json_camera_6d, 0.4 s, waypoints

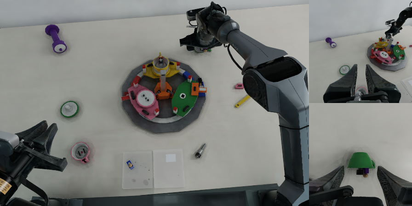R 175 -210 820, 11 8 99, 99 -13 -10, 70. L -236 56 491, 25 -62 74, 96 23 -13, 20. Camera 695, -4 -43 -90
{"right": {"position": [0.175, -0.210, 0.820], "rotation": [-0.124, -0.988, 0.096, 0.986, -0.133, -0.102], "gripper": 0.070}, "left": {"position": [-0.236, 0.056, 0.491], "rotation": [0.091, -0.749, -0.656, 0.963, 0.234, -0.133], "gripper": 0.020}}

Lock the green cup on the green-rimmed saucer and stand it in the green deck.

{"right": {"position": [0.177, -0.211, 0.840], "rotation": [-0.139, -0.986, 0.090, 0.984, -0.148, -0.100], "gripper": 0.071}, "left": {"position": [-0.236, 0.056, 0.491], "rotation": [0.091, -0.748, -0.657, 0.963, 0.233, -0.133], "gripper": 0.020}}
